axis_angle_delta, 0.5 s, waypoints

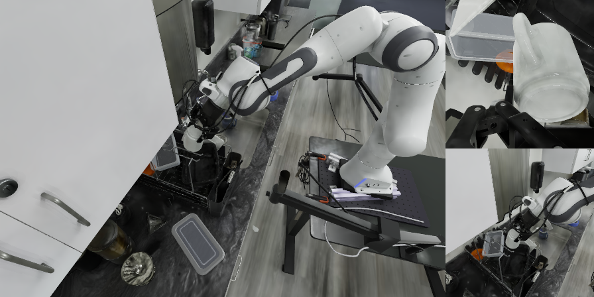R 730 136 448, 52 34 -78, -70 69 -16, 76. Camera 479 675 1067, 15 -62 -77, -97 -24 0

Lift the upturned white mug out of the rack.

position: -13.7 -12.6 -0.5; rotation: -0.71 0.70 0.07 29.5; gripper: 3.5
